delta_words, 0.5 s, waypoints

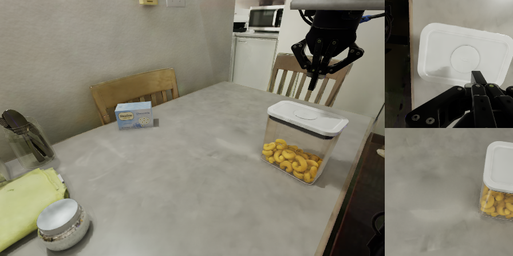R 269 140 419, -1 100 4, -76 -3 65, 0. Camera 374, -1 51 86, 100 2 0

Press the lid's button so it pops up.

R left 12 down 3 near 5 tipnear 3 cw 9
